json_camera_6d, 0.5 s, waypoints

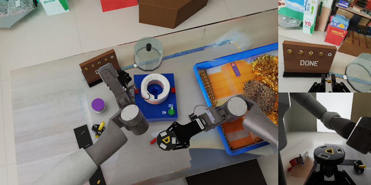R 81 161 816, -89 42 -17, -45 -83 32, 20. L -86 -75 973, -25 -64 73, 88 -46 -10, 12. Camera 985, 0 -36 -93
{"right": {"position": [0.081, 0.161, 0.816], "rotation": [0.008, -0.358, -0.934, -0.451, -0.835, 0.316], "gripper": 0.020}, "left": {"position": [-0.086, -0.075, 0.973], "rotation": [-0.394, -0.621, -0.677, 0.884, -0.457, -0.096], "gripper": 0.012}}

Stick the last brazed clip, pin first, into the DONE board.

{"right": {"position": [0.082, 0.161, 0.816], "rotation": [0.005, -0.355, -0.935, -0.453, -0.834, 0.315], "gripper": 0.000}, "left": {"position": [-0.093, -0.109, 0.985], "rotation": [-0.457, -0.575, -0.679, 0.832, -0.546, -0.098], "gripper": 0.005}}
